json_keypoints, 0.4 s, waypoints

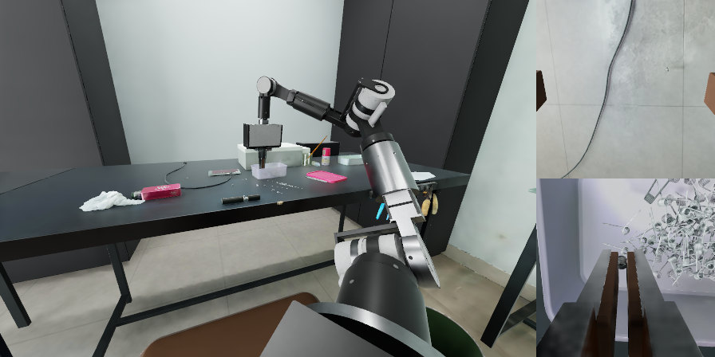R 513 -611 44, 7 -2 -100, -46 -89 -1, 4. L 492 470 -85, 28 4 -96, -64 -74 -21, 74. Base. Head -56 17. Camera 96 -35 208, 53 -79 -29, -83 -56 0
{"right": {"points": [505.2, -608.2, 163.5, 518.6, -600.1, 43.9, 507.6, -621.2, 43.6]}, "left": {"points": [458.8, 466.1, 29.7, 462.4, 435.7, -95.4, 522.4, 505.1, -75.3]}, "base": [0.0, 0.0, 0.000], "head": [-0.979, 0.300]}

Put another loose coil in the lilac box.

{"right": {"points": [505.5, -608.3, 160.0, 522.2, -593.8, 40.4, 504.0, -628.2, 40.0]}, "left": {"points": [458.8, 466.1, 29.6, 462.4, 435.7, -95.6, 522.4, 505.1, -75.4]}, "head": [-0.977, 0.300]}
